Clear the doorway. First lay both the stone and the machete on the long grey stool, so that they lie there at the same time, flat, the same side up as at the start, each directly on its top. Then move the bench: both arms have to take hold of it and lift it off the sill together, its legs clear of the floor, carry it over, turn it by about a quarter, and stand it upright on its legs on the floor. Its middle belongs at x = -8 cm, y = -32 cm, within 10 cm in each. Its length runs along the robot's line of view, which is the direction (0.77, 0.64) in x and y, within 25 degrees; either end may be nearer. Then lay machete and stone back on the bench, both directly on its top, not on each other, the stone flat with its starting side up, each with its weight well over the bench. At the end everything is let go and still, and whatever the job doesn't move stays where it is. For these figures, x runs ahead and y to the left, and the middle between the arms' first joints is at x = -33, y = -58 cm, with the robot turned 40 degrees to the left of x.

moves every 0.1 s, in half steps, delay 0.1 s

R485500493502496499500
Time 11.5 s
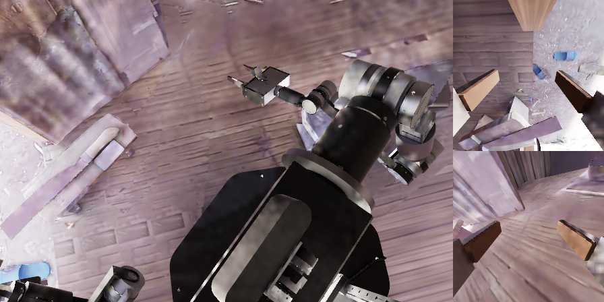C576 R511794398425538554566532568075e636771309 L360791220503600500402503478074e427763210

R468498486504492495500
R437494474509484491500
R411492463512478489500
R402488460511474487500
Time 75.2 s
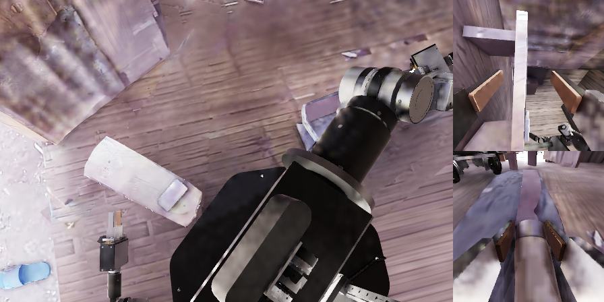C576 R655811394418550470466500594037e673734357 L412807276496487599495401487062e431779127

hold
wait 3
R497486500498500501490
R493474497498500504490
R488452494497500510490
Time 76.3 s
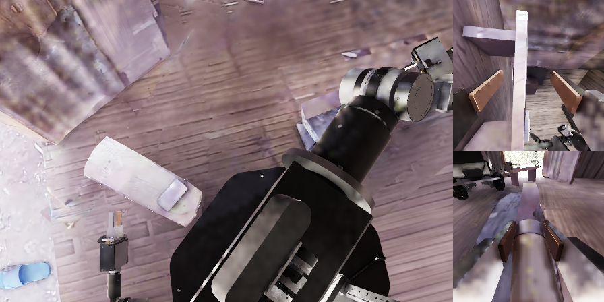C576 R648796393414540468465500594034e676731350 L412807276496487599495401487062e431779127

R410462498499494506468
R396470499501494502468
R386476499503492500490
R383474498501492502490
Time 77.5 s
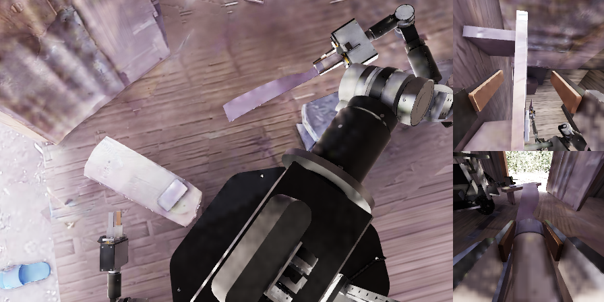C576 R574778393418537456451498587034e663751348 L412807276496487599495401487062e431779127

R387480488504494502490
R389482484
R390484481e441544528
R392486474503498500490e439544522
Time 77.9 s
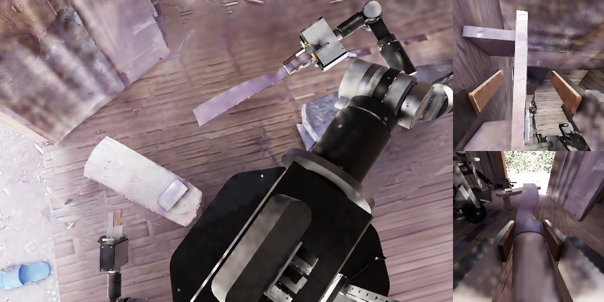C576 R549774391420538454449497586034e653759355 L412807276496487599495401487062e431779127

R392486470
R395490465
R397492461504500502490
R398492455504502502490
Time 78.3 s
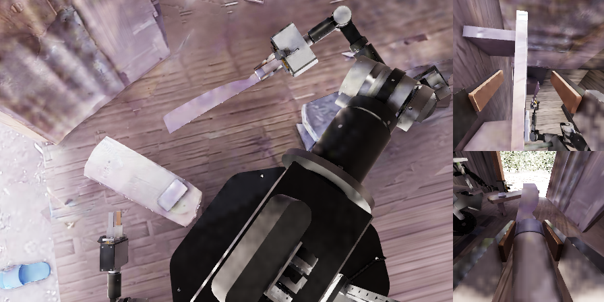C576 R525772384420539454449495586034e640767359 L412807276496487599495401487062e431779127

R400494451503504500490
R403498444
R404500439503504500490
R406502435503508500490
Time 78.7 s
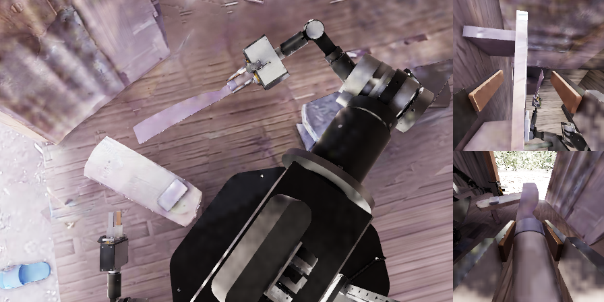C576 R503772372419540458451494587034e627775358 L412807276496487599495401487062e431779127

R408504428503508500490
R411506421503508500490
R415508416503510500490
R416510415503510500490
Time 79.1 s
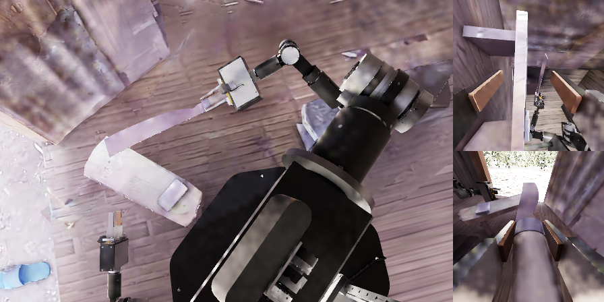C576 R483774356416542465458492590034e613782349 L412807276496487599495401487062e431779127

R415510413503510500490
R414510412502512499490
R414508412500512500490
R414508412501510502490e439504423
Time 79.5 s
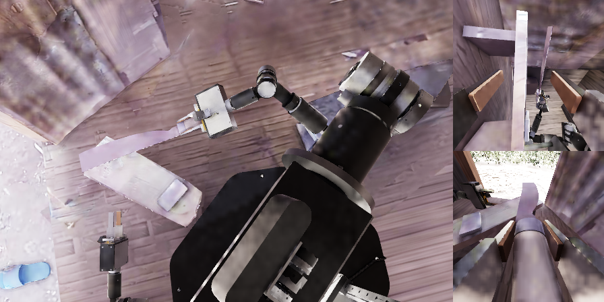C576 R464777338414543474467490594034e599786332 L412807276496487599495401487062e431779127

R415510411503510500490e439498423
R428516424502508499490
R440520437500506500490
R458530459500506500490
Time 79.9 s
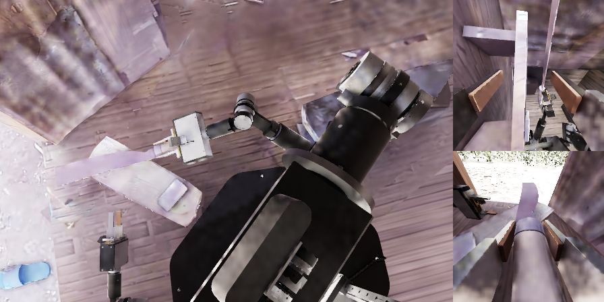C576 R447781321412544481474489596034e588785317 L412807276496487599495401487062e431779127

R477538475
R491544491
R500548503
R504538505
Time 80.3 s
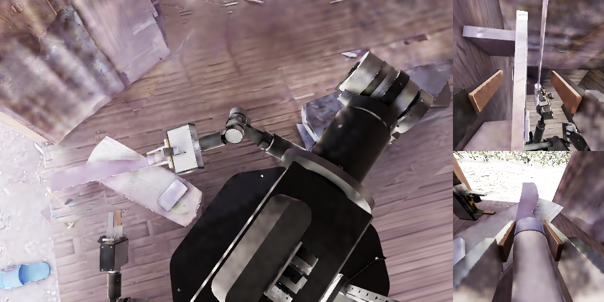C576 R442790317412544483476489597034e587785312 L412807276496487599495401487062e431779127

R502524503
R500510500
hold
hold
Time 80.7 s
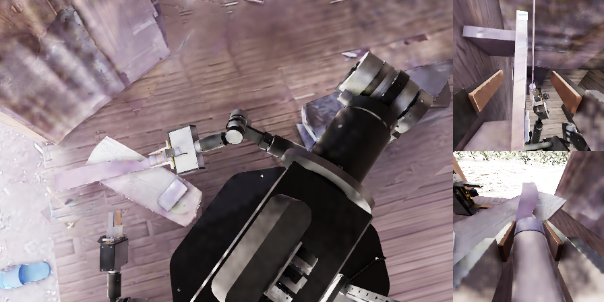C576 R443794318412544483476489596034e589785314 L412807276496487599495401487062e431779127

hold
R500502500
R500504500
R501504502
R501504502
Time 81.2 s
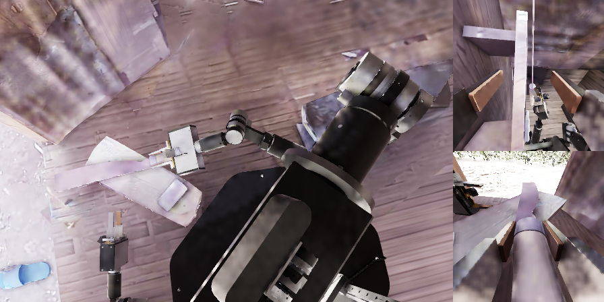C576 R443794318412544483476489596034e589785314 L412807276496487599495401487062e431779127

R500506500
R500506500
hold
R500504500
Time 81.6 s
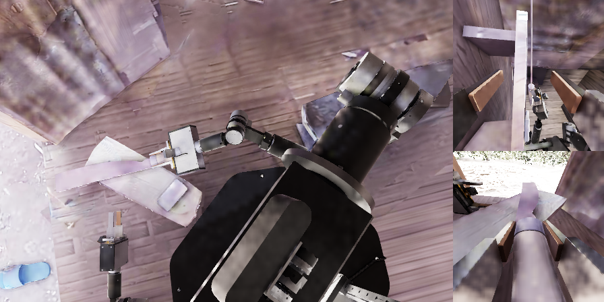C576 R443795318412544483476489596034e589785314 L412807276496487599495401487062e431779127

R500504500
R501504502
R501506502
R500506500
